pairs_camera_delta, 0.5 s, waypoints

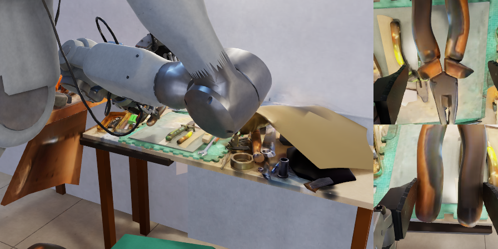R -100 -24 1082, 36 36 86, 88 17 -44, 56. L -70 -96 1115, -1 90 43, -88 -21 43, 66. Camera 474, 0 -93 -37

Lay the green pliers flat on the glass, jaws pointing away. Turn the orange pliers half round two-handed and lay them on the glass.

R: position x=+1 y=+1 z=+0 rotation rx=+0.0 ry=+0.1 rz=+0.1 grip=-41 | L: position x=-13 y=-38 z=+53 rotation rx=+6.1 ry=-3.2 rz=-11.3 grip=-34
